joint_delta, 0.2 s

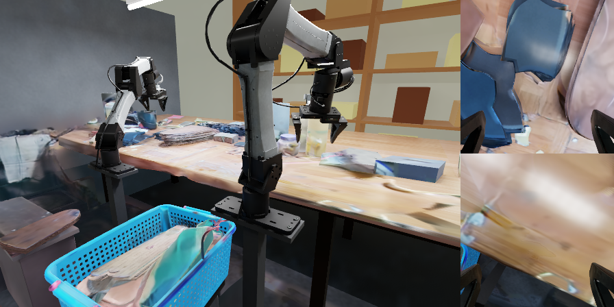R joints -16 83 69 -67 -11 -45, 275 -355 156, 21 13 -97, 50 -87 -1, 98. L joints 33 141 157 -91 3 14, 431 574 184, 24 8 -97, 31 -95 -1, 98. Camera -457 -561 316, 78 55 -28, 58 -82 -1

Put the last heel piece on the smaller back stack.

R500500500500500500501 L499493483510499499501
